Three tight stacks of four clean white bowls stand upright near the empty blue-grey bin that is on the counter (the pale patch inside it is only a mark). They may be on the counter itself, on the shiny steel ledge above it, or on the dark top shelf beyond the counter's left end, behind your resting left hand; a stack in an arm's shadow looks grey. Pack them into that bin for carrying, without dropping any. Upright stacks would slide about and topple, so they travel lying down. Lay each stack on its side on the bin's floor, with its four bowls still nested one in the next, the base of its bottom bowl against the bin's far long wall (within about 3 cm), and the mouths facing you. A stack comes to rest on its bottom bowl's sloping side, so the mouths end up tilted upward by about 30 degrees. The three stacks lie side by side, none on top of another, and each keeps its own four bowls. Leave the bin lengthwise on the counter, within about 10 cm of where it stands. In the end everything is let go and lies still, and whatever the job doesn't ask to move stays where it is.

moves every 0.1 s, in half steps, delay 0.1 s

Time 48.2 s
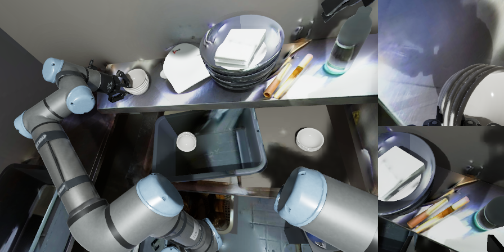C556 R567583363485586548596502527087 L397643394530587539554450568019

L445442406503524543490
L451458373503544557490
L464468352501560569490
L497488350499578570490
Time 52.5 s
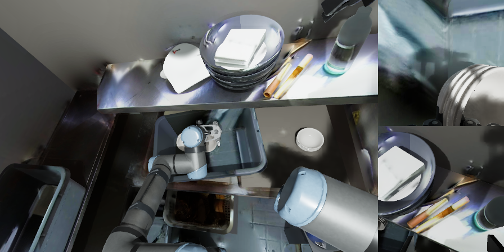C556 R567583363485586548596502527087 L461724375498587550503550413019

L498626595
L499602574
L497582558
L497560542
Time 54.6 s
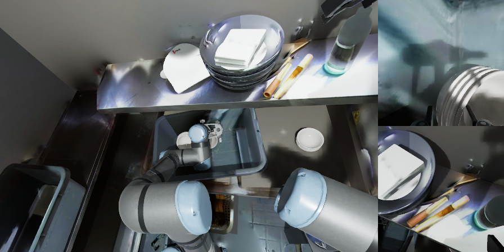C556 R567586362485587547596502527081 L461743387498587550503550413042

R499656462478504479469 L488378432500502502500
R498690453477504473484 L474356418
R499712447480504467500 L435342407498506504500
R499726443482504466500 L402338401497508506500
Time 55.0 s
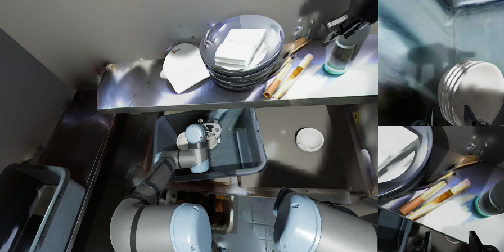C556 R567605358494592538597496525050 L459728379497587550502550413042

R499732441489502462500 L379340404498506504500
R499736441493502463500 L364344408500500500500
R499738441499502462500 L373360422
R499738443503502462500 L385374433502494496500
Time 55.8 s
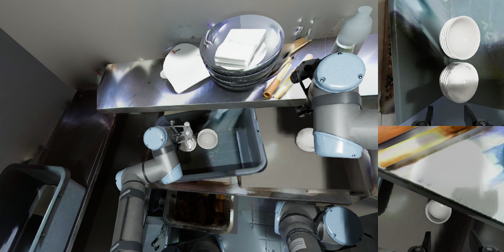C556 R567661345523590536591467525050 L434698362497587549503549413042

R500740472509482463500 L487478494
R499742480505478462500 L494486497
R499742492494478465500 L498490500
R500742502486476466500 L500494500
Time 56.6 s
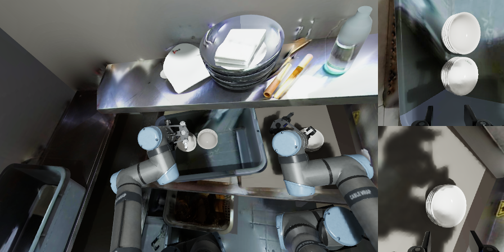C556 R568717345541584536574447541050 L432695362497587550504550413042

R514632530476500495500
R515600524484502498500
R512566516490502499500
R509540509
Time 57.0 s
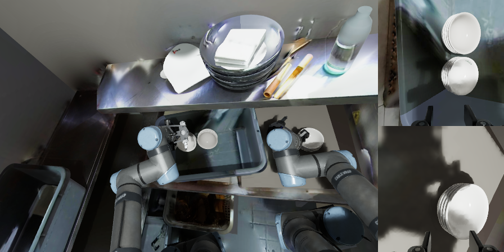C556 R569732349542586528573449546050 L432695362497587550504550413042

R505522505
R502512502
R502506500
hold
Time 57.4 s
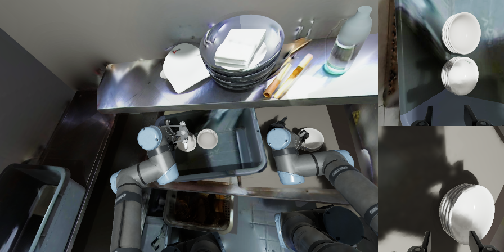C556 R570735350543586527573450546050 L432695362497587550504550413042

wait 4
R503508504
R509516509
R520542519
R531564526
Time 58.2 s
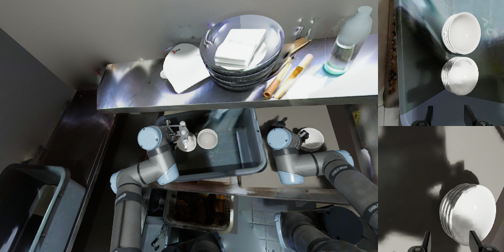C556 R570736350543587526573450546050 L432695362497587550504550413042

R541582529
R544592532
R543586528
R537576523
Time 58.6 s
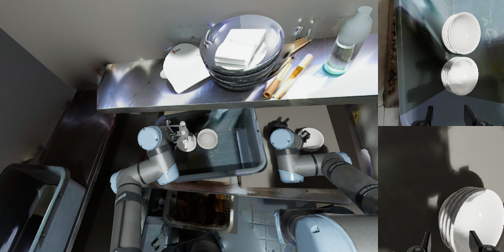C556 R574745353543587526573450546050 L432695362497587550504550413042

R528560518
R523546513
R515530508500500500460
R509520505500500500460
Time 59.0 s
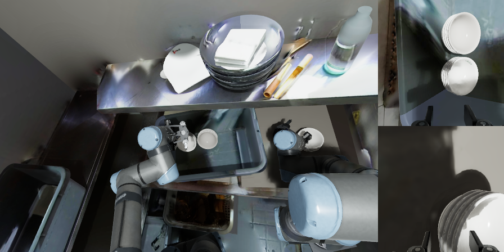C556 R578753356543587526573450546050 L432695362497587550504550413042

R506510503500500500460
R504502502
R502500502500500500460
R502498502500500500470
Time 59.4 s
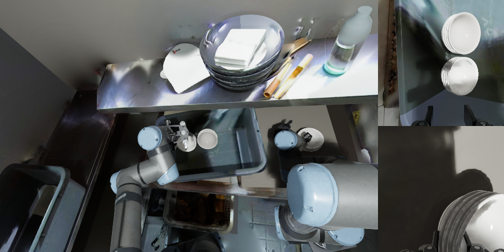C556 R579754356543587526573450546024 L432695362497587550504550413042

R500500500500500500481
R500500500500500500482
R500484500500500500482
R500470500
R490434501506504501490
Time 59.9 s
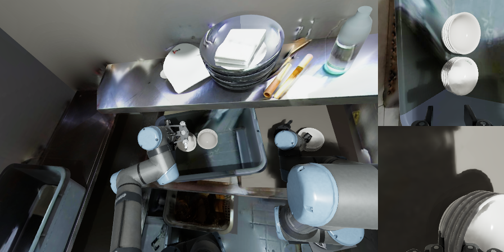C556 R579754356543587526573450546018 L432695362497587550504550413042

R479400503514508502490
R444368499537522507490
R410346495559536511490
R380334491578546524490
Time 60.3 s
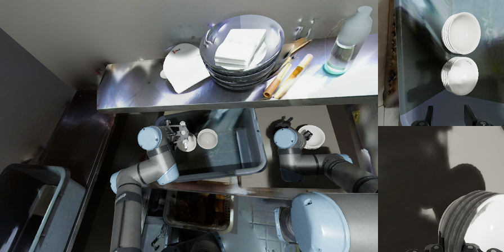C556 R575742356543585531576448538018 L432695362497587550504550413042

R360328489588552535490
R348324491591554550490
R340324494587554559490
R335324501578554570490
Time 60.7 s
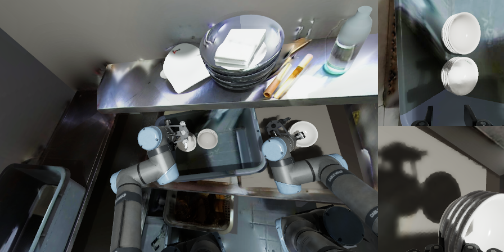C556 R558722355540576551588453501018 L432695362497587550504550413042

R330324507571554579490
R327330511560556588490
R325338510551558593490
R330364509538560597490
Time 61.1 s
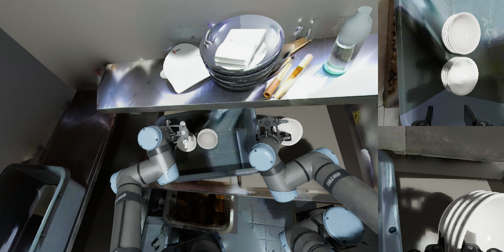C556 R541705356531571563595482474018 L432695362497587550504550413042

R334388507528562602490
R342426504517564603490
R351454501509568604490
R363488499499572601490
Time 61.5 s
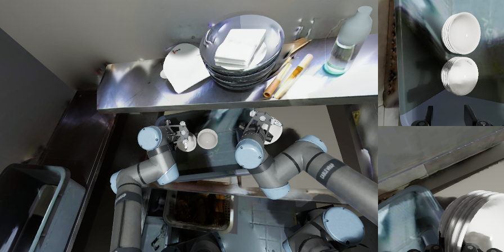C556 R519690357515573567580530448018 L432695362497587550504550413042

R373514498494576598490
R385536502487578589490
R395548505479578584490
R410554511477572572490
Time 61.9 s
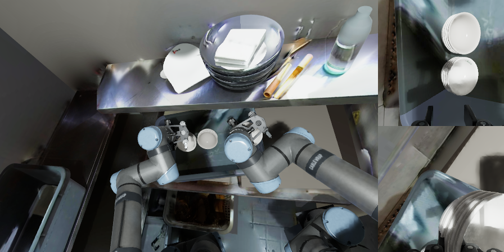C556 R506692357506578562548552429018 L432695362497587550504550413042

R423556517476564562490
R443550521480548544490
R459546523486536531490
R475532519492522519490
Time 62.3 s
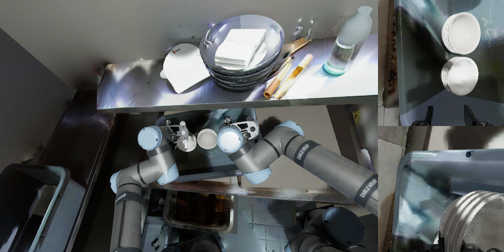C556 R496699358500585553513553416018 L432695362497587550504550413042

R484518514495512511490
R491508509497506506490
R495502505
R498498504
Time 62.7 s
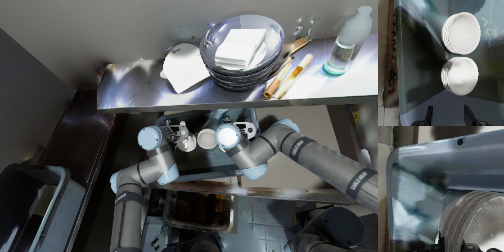C556 R494702360499586550504550414018 L432695362497587550504550413042

R498496504
R498496502
hold
hold
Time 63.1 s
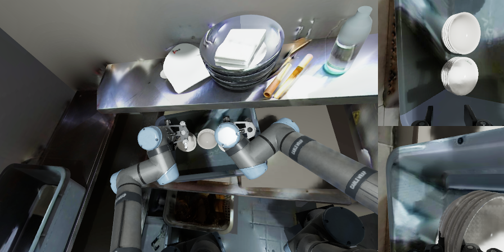C556 R494702360498586550503550414018 L432695362497587550504550413042

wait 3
R501514508
R500526516
R499558538
R499590556
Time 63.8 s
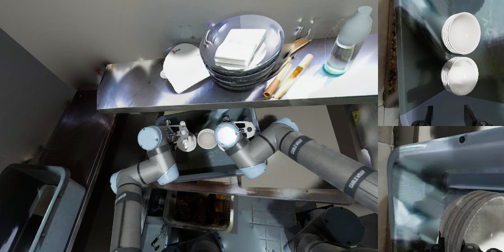C556 R493704362498586550504551414018 L432695362497587550504550413042

R497620576
R497644590500498502490
R499654603
R500656611
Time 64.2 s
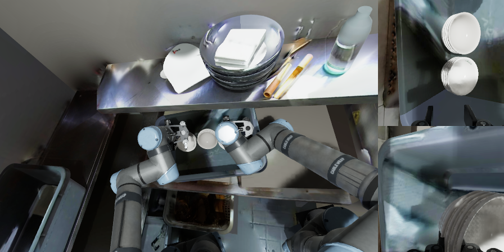C556 R493718371498586550504551414018 L432695362497587550504550413042

R501646603
R502632593
R501608575
R501586559
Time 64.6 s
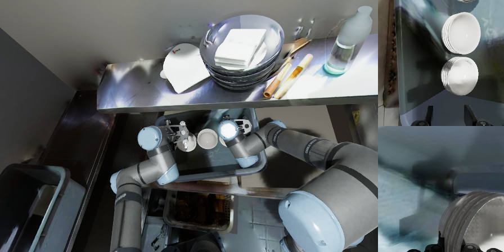C556 R493735383497586550504550414018 L432695362497587550504550413042

R501564542
R500548530
R499532520
R500520514
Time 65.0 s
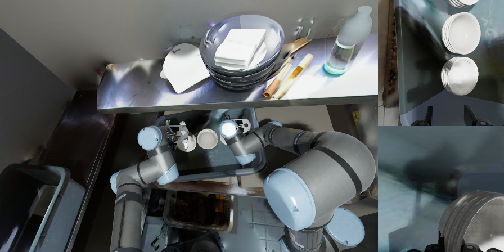C556 R492742388497586550504550414018 L432695362497587550504550413042

R501514508500500500523
R502508502500500500523
R500506498500500500523
R500506496500500500523
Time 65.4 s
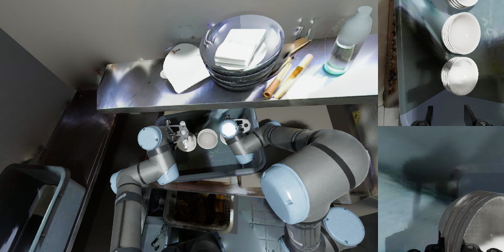C556 R492744389497586550504550414018 L432695362497587550504550413042

R500506496500500500523
R501506494500500500508
R503506494
R502506496
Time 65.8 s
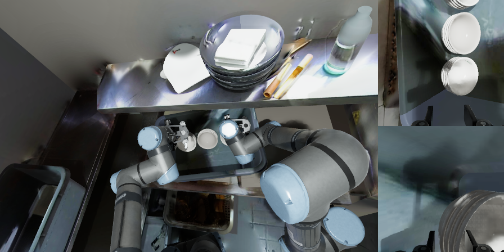C556 R492744389497586551504551414041 L432695362497587550504550413042

R502506496
R502504496
R502504498
hold
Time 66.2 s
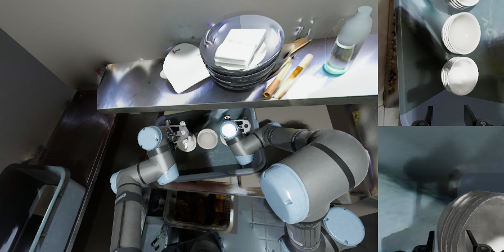C556 R493744388497586551504551414041 L432695362497587550504550413042

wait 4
R499486494
R500472486
R500446470
R502420454
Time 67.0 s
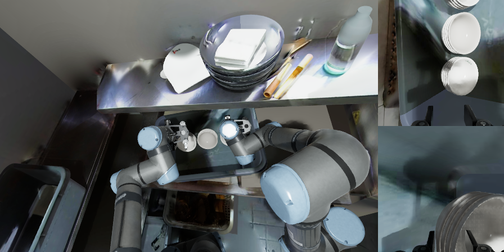C556 R493743388497586550504550414041 L432695362497587550504550413042

R499388429
R497360409502504500500
R488342388502508502500
R482332371503512504500
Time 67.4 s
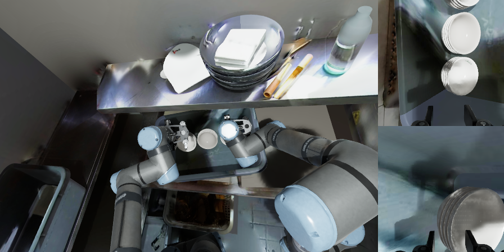C556 R492729379498586551503551414041 L432695362497587550504550413042

R478332368501508504500
R474332372500502502500
R478348388500496500500
R480364403498492498500
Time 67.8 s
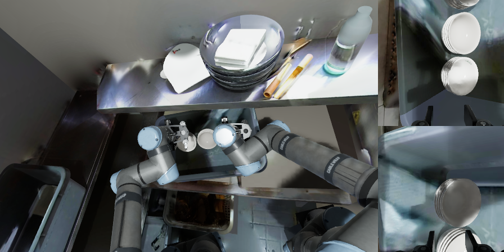C556 R490710364498586551500551414041 L432695362497587550504550413042

R485392426500492498500
R489416444500494498500
R493444463
R497464477
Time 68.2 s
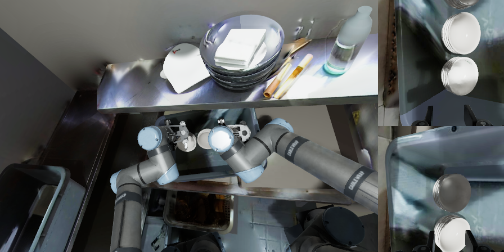C556 R488698355497586550503550414041 L432695362497587550504550413042

R498478488
R499486494
R498492498
R498494500
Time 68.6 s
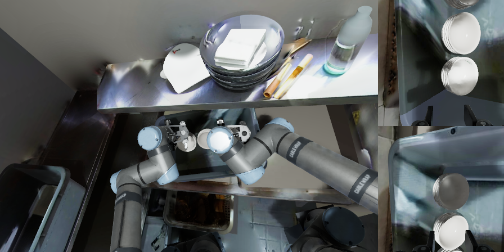C556 R488696354497586550504550414041 L432695362497587550504550413042

R500494500
hold
hold
hold
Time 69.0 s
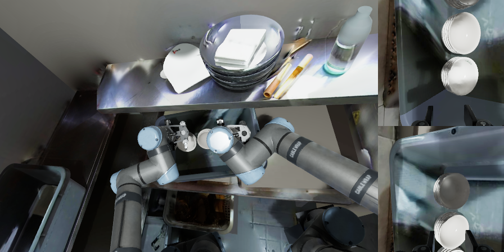C556 R488695354497586551504551414041 L432695362497587550504550413042

hold
hold
hold
hold
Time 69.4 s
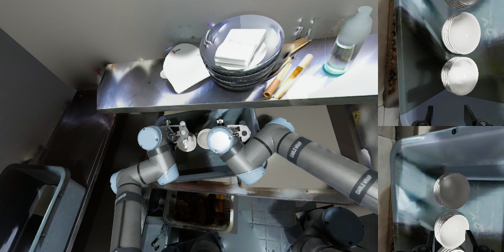C556 R488695354497586551504551414041 L432695362497587550504550413042

hold
hold
hold
hold
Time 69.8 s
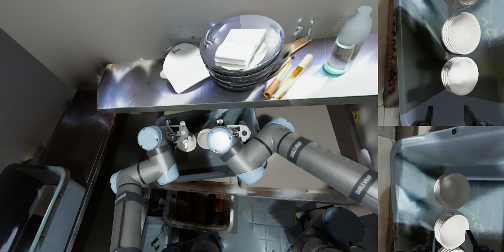C556 R488695354497586551504551414041 L432695362497587550504550413042

hold
hold
hold
hold
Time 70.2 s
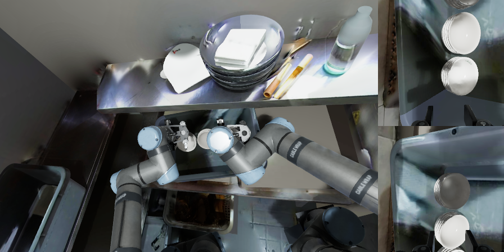C556 R488695354497586551504551414041 L432695362497587550504550413042

done
